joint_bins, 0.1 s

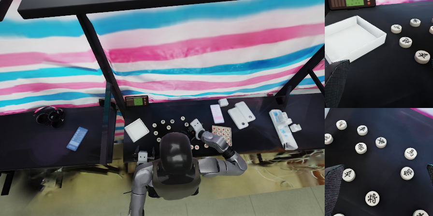R joints -6 -58 -3 -46 71 53 -6, 255 -105 128, 65 53 -55, 62 -78 -2, 81. L joints 53 19 -8 -41 -6 -7 -2, 164 147 79, 95 -13 -29, -15 -99 -3, 82. Camera -112 50 1071, 47 -1 -88, -6 -100 -2

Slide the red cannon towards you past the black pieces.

128 128 129 128 128 128 128 255 128 128 128 128 128 128 128 255
